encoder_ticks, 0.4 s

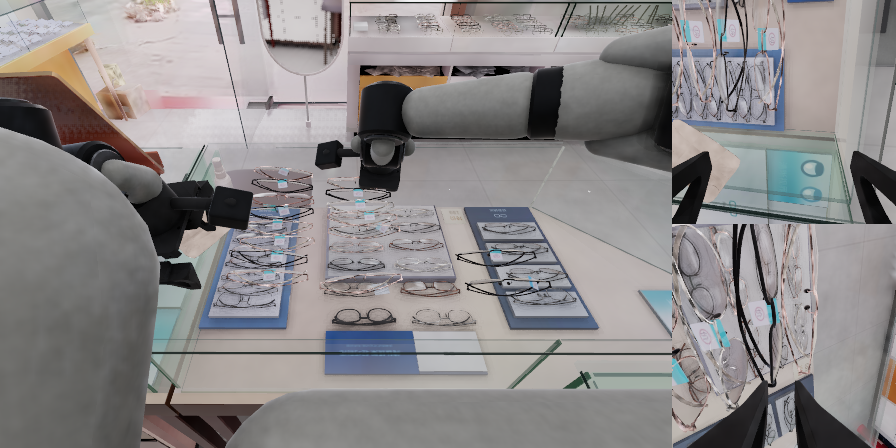R joints -76 16 -79 -88 28 67 -17, 571 -18 271, 48 -7 -87, 86 -12 49, 16. L joints -48 111 -53 -149 14 22 -49, 354 250 315, 17 -17 -97, -99 0 -17, 89. Torso joints 639. Base. Camera 64 61 668, 70 1 -71, 0 -100 -1
1189,2233,1150,1045,2367,2806,1851,16,1498,3311,1442,350,2204,2295,1491,89,639,0,0,2048

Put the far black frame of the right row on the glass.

1194,2231,1150,1052,2363,2804,1848,18,1498,3311,1442,350,2204,2295,1491,89,639,0,0,2048
